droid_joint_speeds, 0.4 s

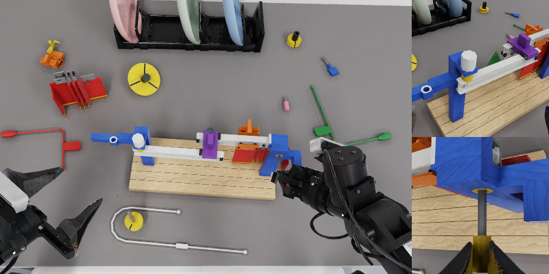R joints 23 48 41 -38 -11 39, 234 -174 156, 54 40 -74, -5 -86 -51, 11. L joints -10 23 47 -48 30 6, 169 188 274, 70 -60 -38, -61 -78 11, 85. Camera -5 9 853, 42 -4 -91, 0 -100 4

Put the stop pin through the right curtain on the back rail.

[-0.06, 0.08, 0.03, 0.05, -0.04, -0.08, 1.00, 0.00, 0.00, 0.00, 0.00, 0.00, 0.00, 0.00]
